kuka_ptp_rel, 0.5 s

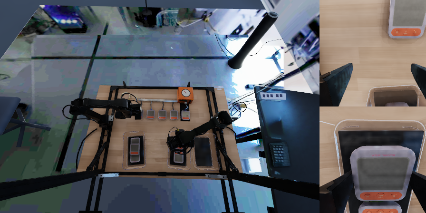R joints 25 114 85 -62 0 119, -154 -127 53, 0 -1 -100, -8 -100 1, 70. L joints 9 79 56 -69 0 -80, 28 250 102, 0 2 -100, -3 -100 -2, 79. Camera -275 24 1013, 41 0 -91, 1 -100 1

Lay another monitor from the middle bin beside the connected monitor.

R: PTP_REL {A1 0.03, A2 -1.06, A3 17.33, A4 -18.43, A5 0.03, A6 0.01}
R: GRIP(56.0)
L: GRIP(79.8)
